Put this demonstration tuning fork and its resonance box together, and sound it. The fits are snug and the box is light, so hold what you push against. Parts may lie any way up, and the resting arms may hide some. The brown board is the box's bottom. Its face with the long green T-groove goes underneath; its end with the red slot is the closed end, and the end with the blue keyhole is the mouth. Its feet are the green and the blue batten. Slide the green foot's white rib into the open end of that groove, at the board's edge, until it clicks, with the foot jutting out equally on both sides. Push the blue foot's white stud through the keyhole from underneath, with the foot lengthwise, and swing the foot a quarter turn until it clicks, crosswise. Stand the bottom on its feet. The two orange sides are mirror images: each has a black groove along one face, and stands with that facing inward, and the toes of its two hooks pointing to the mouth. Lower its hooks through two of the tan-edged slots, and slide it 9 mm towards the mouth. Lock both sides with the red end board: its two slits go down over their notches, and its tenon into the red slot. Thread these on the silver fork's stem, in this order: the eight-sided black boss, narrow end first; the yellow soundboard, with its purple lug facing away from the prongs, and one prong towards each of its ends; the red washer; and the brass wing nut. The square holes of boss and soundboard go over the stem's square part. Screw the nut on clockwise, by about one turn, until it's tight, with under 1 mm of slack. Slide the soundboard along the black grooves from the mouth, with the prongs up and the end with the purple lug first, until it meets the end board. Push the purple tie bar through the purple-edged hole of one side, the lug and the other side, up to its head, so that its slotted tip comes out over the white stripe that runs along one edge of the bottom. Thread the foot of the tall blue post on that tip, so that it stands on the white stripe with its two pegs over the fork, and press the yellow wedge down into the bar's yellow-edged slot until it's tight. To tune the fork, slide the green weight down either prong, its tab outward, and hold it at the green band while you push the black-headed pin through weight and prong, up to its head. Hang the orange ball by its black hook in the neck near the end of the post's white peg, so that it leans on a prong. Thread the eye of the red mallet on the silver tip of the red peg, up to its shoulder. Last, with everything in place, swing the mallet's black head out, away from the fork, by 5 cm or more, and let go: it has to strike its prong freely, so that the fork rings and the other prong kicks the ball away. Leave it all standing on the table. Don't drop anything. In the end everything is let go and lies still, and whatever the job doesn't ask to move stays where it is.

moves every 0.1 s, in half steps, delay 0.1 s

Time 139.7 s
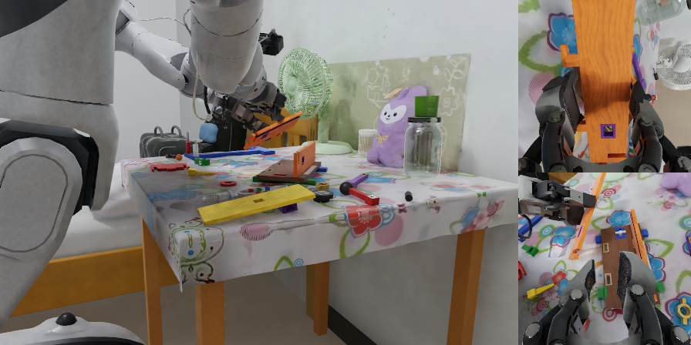C512 R505513473531535589591515462024e489467342 L509528515585553493540429442053e393458553

L506464393456482452490
L505476415466486462490
L506486450479490476490e501550447
L502496469488494489490e498532464
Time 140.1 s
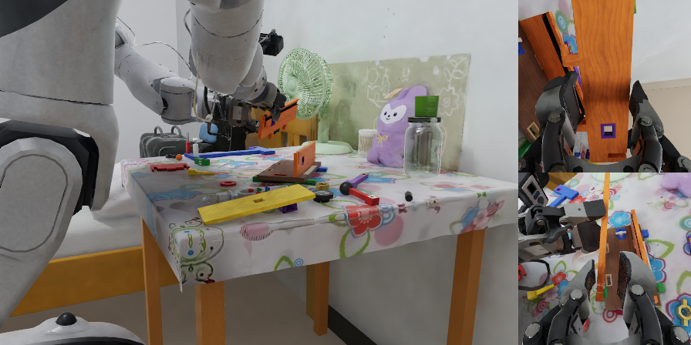C512 R505513474531535589591515462024e489467342 L511518494599514495513404474052e393474541

L504496493496496495490
L504498498
hold
L503498502
